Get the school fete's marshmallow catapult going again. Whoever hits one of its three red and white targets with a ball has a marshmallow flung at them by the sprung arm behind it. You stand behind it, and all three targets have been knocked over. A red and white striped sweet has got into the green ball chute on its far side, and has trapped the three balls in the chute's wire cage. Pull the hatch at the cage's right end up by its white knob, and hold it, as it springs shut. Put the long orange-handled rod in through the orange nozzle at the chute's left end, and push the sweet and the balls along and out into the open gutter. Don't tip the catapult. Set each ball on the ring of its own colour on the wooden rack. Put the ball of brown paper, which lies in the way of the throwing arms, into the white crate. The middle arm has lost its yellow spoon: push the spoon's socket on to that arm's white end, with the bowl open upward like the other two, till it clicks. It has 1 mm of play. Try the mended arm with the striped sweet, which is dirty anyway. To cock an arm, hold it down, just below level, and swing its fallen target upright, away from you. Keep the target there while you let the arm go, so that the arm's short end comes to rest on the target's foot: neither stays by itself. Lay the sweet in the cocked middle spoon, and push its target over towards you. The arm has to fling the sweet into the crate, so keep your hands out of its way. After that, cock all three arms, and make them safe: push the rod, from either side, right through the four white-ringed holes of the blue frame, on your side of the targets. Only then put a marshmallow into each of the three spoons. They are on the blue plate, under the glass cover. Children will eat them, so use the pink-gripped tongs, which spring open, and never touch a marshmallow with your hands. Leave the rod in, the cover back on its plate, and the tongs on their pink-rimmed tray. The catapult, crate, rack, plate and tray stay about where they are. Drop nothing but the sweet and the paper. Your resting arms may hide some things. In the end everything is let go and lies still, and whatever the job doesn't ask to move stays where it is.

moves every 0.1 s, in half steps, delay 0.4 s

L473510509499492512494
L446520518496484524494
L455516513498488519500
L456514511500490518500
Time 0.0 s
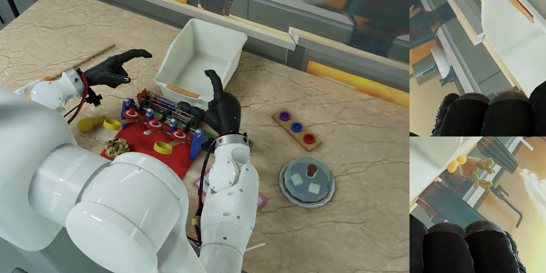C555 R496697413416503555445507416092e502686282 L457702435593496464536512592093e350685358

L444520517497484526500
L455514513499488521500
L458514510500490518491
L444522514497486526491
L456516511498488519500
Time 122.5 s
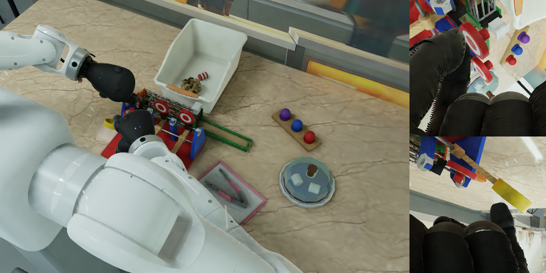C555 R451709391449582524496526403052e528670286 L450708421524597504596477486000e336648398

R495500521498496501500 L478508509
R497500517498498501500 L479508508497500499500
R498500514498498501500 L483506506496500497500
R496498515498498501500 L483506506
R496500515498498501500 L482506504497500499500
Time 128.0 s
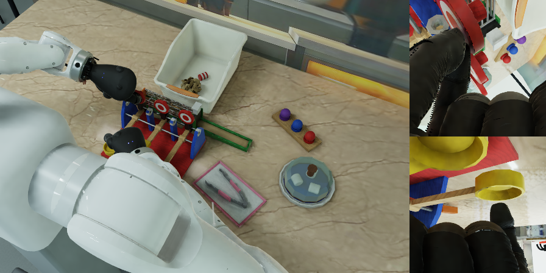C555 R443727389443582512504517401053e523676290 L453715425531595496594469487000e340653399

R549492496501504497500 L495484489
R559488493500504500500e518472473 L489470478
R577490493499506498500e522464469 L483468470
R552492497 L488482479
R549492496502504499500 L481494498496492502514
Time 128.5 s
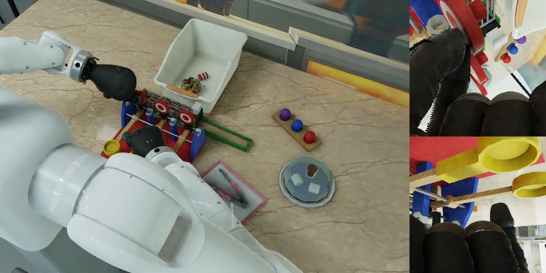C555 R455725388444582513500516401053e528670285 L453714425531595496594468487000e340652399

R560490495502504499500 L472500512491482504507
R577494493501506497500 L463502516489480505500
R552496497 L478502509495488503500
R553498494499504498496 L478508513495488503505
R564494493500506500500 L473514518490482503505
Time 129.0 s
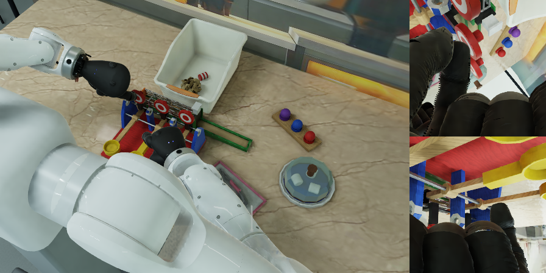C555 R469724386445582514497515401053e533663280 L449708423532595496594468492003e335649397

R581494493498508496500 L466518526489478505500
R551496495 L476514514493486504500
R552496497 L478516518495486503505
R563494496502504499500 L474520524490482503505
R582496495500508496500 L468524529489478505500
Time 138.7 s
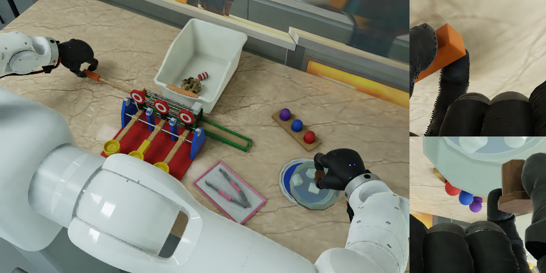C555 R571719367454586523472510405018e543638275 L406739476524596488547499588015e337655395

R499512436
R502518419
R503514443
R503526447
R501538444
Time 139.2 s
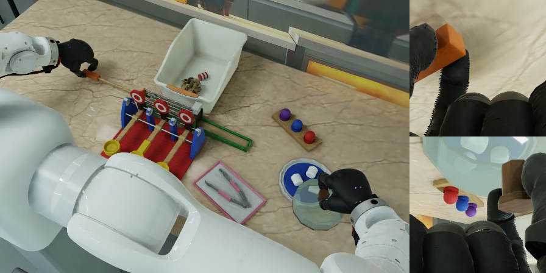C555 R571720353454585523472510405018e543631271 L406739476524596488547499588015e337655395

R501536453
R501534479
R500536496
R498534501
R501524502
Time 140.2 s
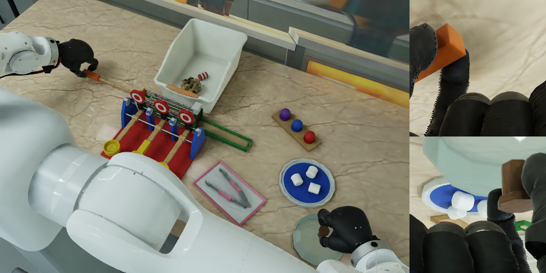C555 R571732337454586521472509404019e542635270 L406739476524596488547499588015e337655395

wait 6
R491472504
R484442508
R464452518501498502500
R444480528502498504500
R430494535502498508500
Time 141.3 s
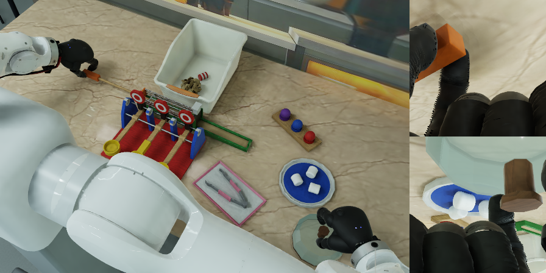C555 R571731338454586522472509405035e542635270 L406739476524596488547499588015e337655395

R455496522
R458494523502500504505
R446492531504500504505
R431492536504498507500
R455496522
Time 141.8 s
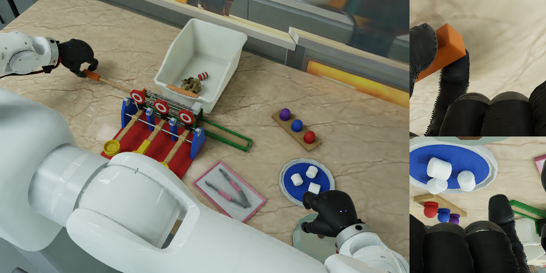C555 R561724344451584523472510405035e543626269 L406739476524596488547499588015e337655395

R456494524502498504500 L480500510
R449492532503500505500 L460500522
R435488541505500506500 L446500531
R456492528 L464498522
R453492528503498505500 L466498521
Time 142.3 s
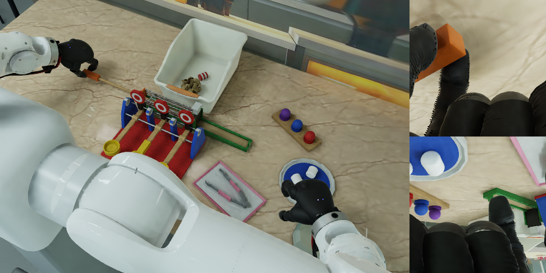C555 R549723351448582525471511405039e543624269 L406739476525596488547499588015e337655395

R446492536503500505500 L459498525
R433488544505500506500 L448500530
R456490528504498504500 L468500520
R455490527504498504506 L470500520
R446490536503500505506 L463500520
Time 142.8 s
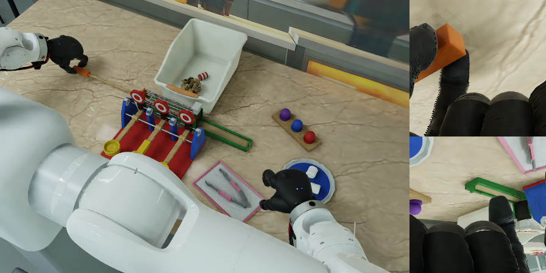C555 R537722358446580526471511405039e543625269 L396739481525596488547499588015e337654395

R432488543504500509500 L449500528
R456490528504500504500 L467500519
R455490527504500504500 L474494506
R446490536504500504500 L473488495
R432488543504498507500 L461484493498502501490
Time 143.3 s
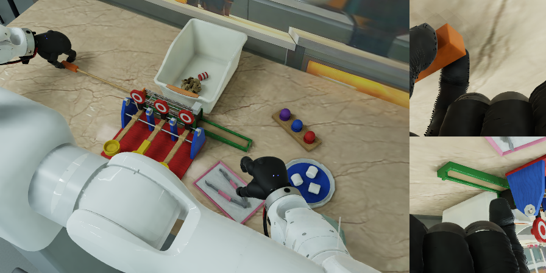C555 R524720367442577528471512405044e543629270 L385739487525596488547499588015e338654396

R454490529503498505500 L475490495
R454488529504498504500 L484484486
R446490536504500504500 L485476470
R432486543506500508500 L478472464499500498490
R454490529505500506500e487538502 L488484475
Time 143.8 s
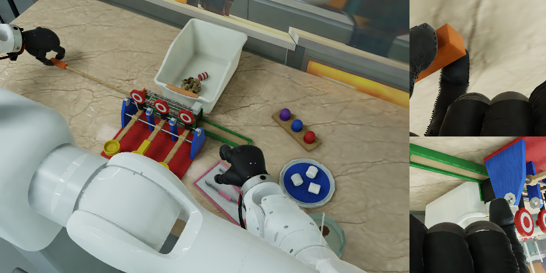C555 R512719374439574529471513405044e542636271 L377737487524596487547500588015e336651396

R453490528504498504505e486540503 L488484475
R444492532503500505505 L486476467
R432488538504500509500 L478470464
R453488528503500505500 L488482475
R453490528503498505500 L499490480497500499490
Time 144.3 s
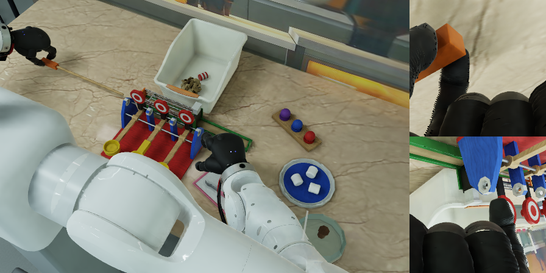C555 R500717382437571531470515406045e540644273 L373731481525596487547500588015e328645392

R444490535504498504500 L509490478
R436490538505500506500 L506488477
R455490527503500505500 L505494482
R461492521503500505505 L505500488
R465492520502500504505 L509502491
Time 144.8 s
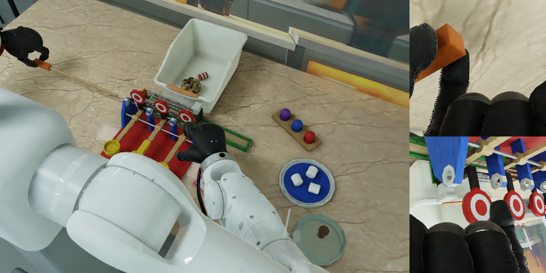C555 R488715389434568532470516406048e537654275 L371726475526596486547500588015e322638388

R464496518502498504500 L508502494
R472494516 L506502495
R478496513502500504500 L504502496
R483498511 L504502496
R487500509 L503502496
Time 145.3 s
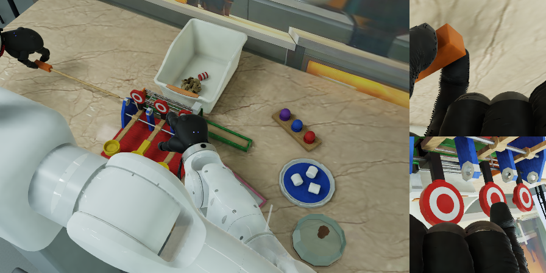C555 R478714396432565534469517406052e533662280 L373725472526596486547500588015e320635387

R487498509 L503504496
R486498507 L503504496
R486498507 L504502496
R489498505 L503502496
R495498503
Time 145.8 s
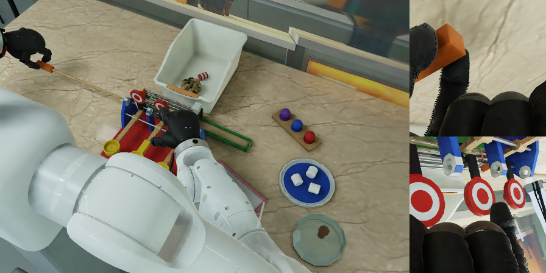C555 R473713399431564534469517406052e531666282 L374725471526596486547500588015e320635387

hold
hold
hold
hold
hold
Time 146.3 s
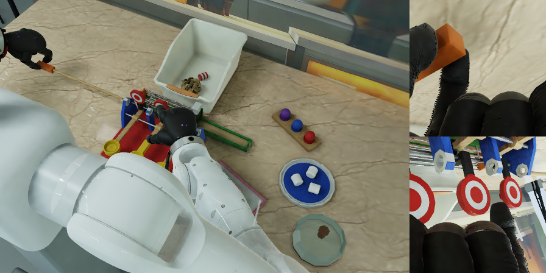C555 R471713400431564534469517406052e531667283 L375725471526596486547500588015e320635387

hold
R524508486498504510500 L502500495
R551514472495508518500 L505500488
R563522469493510512500 L507500488
R565518474492508511500 L511500490
R569512477490508512500 L512498492
R571510481491508509500 L512498492
R568514484489508510500 L513500494
R572520489487508511500 L513500494
R567520491488506508500 L514500493
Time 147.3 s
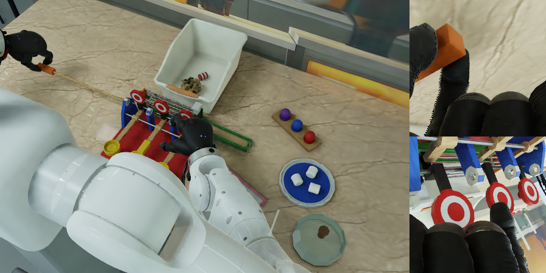C555 R482715394425556535463508408052e533662278 L376725469526596486547500588015e320634386

R553534503484506508500 L509500496
R538544514481506507500 L505500497
R528540520486506507500
R516524514492504506500
R502522513495502503500
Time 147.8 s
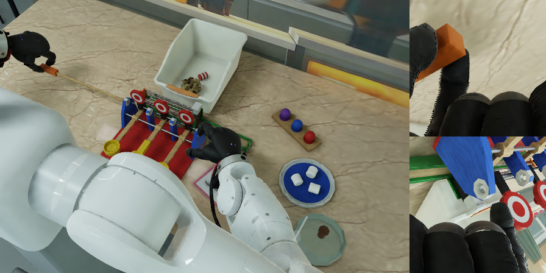C555 R498720391421552534457494410052e536657276 L378725468526596486547500588015e320634386

R494520514495502503500
R491518513
R495514512496502502500
R495514509
R495512509
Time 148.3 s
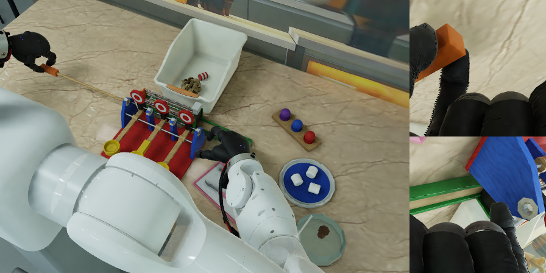C555 R502728394420552531455483413052e535661280 L379725468526596486547500588015e320634386

R493508508
R490502507
R489500505
R493500504
R496498502
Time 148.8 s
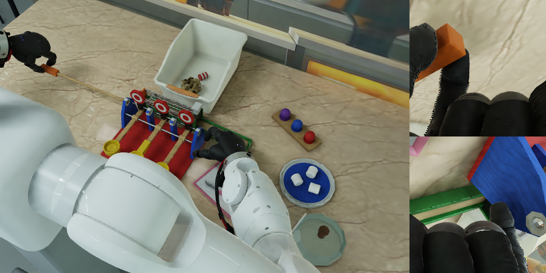C555 R500731397420552531454480413052e533664282 L379725467526596486547500588015e320634386

hold
hold
L505500497
L511500495
L512500496
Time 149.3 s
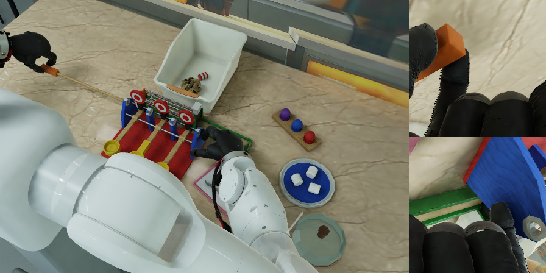C555 R499732398420552531454480414052e532665283 L379725467526596486547500588015e320634386

L512500496
L512500496502502499490
L512498496
L512500496
L513500496
L512500496
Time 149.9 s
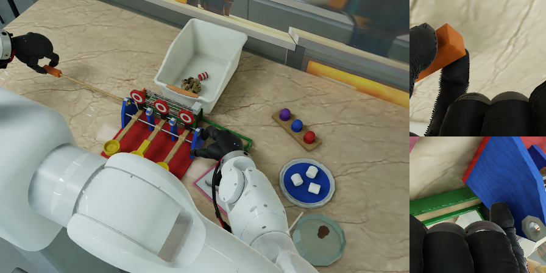C555 R499732398420552531454480413052e532665283 L381725466526596486547500588015e320634386

L512498496
L513498496
L511500495
L511500495
L513500494
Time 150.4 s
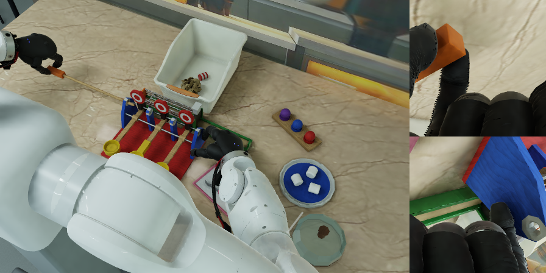C555 R499732398420552531454480413052e532665283 L384725465526596486548500588015e320634386

L513500494
L510500493
L510500493
L510502493
L510502493
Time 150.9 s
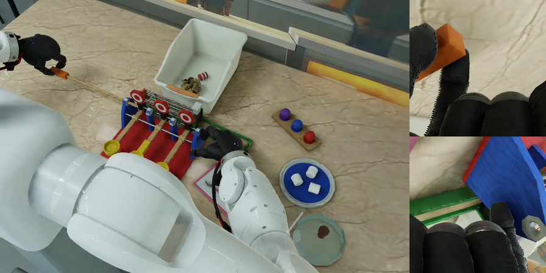C555 R499732398420552531454480413052e532665283 L387725464526596486548499588015e320635386

L512502492
L510502493
L510500493
L512500492
L511502495
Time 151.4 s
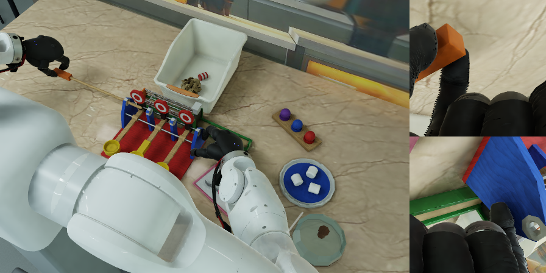C555 R499732398420552531454480413052e532665283 L390724463526596487548499588015e320635386

L511502495
L510500493
L510500493
L510502493
L512502492
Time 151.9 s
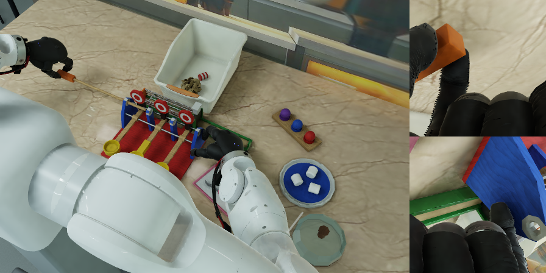C555 R499732398420552531454480413052e532665283 L393725461526596486548499588015e320635387

L512502492
L511502495
L511502495
L511500495
L511500495
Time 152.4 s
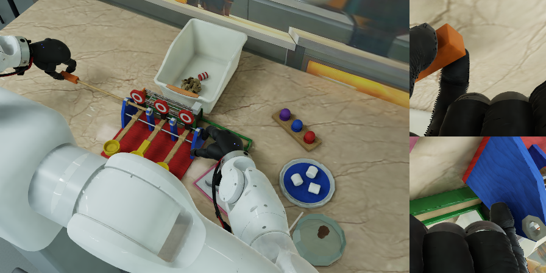C555 R499732398420552531454480413052e532665283 L396724460526596486548499588015e320636387

L513500494
L511500495
L511498495
L511500495
L513500494
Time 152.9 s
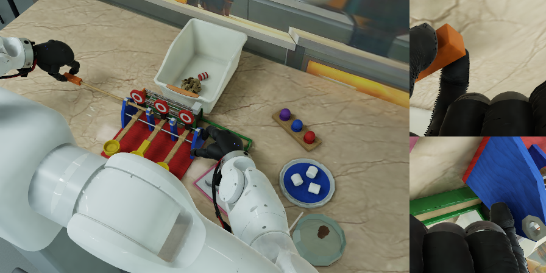C555 R499732398420552531454480413052e532665283 L399725458526596486548500588015e321636387

L513500494
L513500494
L511500495
L511500495
L511498495
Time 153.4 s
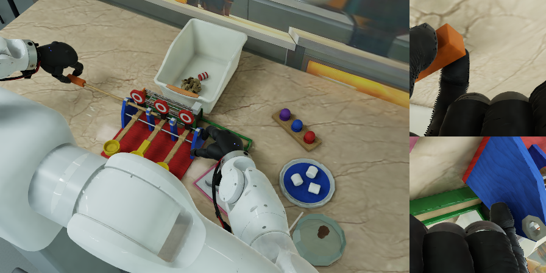C555 R499732398420552531454480413052e532665283 L402725456526596486548500588015e321637387

L511498495
L511500495
L513500494
L511500495
L511500495
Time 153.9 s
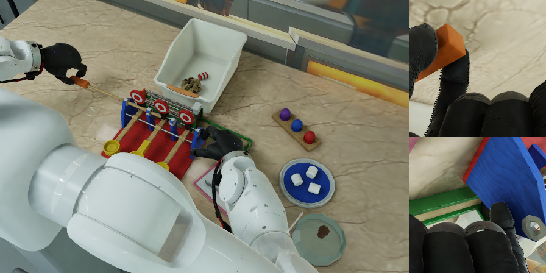C555 R499732398420552531454480413052e532665283 L404725455526596486548500588015e321638387

L511500495
L513500494
L513500494
L513500494
L511500495
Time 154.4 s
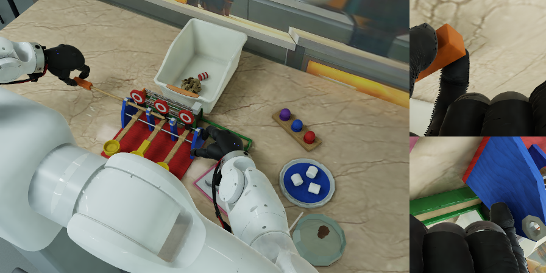C555 R499732398420552531454480413052e532665283 L407725453526596486548500588015e322639387

L511500495
L511500495
L511498495
L511498495
L513500494
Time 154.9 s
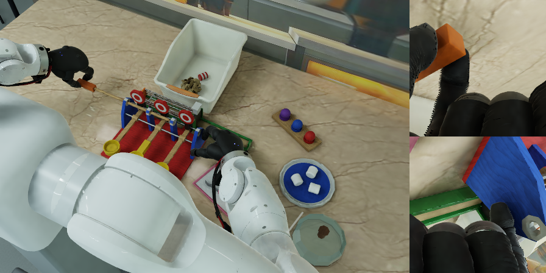C555 R499732398420552531454480413052e532665283 L410725452526596486548500588014e323640388

L513500494
L511500495
L511500495
L511500495
L513500494
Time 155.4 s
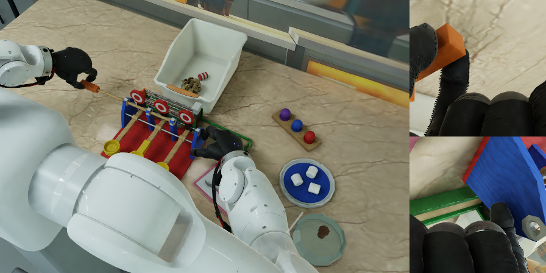C555 R499732398420552531454480413052e532665283 L413725450526596486548500588014e323641388

L513500494
L511500495
L511498495
L513498494
L513500494
